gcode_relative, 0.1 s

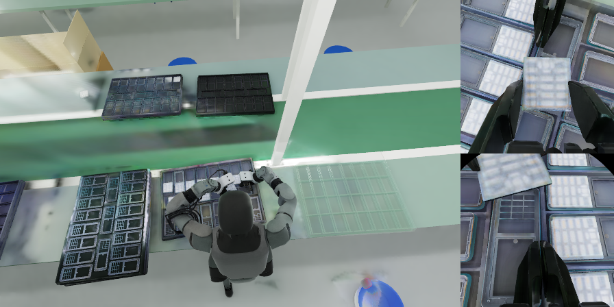R 313 -33 16, -7 69 -72, 100 9 -2, 0. L 281 33 66, 22 -55 -81, -92 -38 1, 46. Camera -150 19 1161, 50 0 -87, -5 -100 -3

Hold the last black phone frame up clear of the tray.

T1 G91 G1 X-0.3 Y-0.2 Z2.8 A0.0 B0.0 C0.0 S0.0
T2 G91 G1 X0.2 Y-3.9 Z-1.3 A0.1 B-0.2 C-4.2 S40.6
